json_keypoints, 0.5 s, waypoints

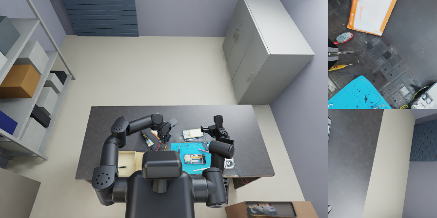R 464 -323 219, 79 23 -57, 29 -96 1, 107. L 398 -20 62, 0 1 -100, -62 -78 -1, 7. Camera -127 -1 1329, 54 -1 -84, 0 -100 2
{"right": {"points": [369.4, -350.2, 286.9, 446.2, -262.1, 218.0, 482.4, -383.4, 219.6]}, "left": {"points": [397.8, -20.7, 182.2, 390.0, -30.4, 62.1, 406.6, -9.4, 62.3]}}

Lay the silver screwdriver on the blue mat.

{"left": {"points": [365.1, -68.7, 180.4, 364.0, -87.7, 61.5, 369.6, -68.6, 60.1]}}
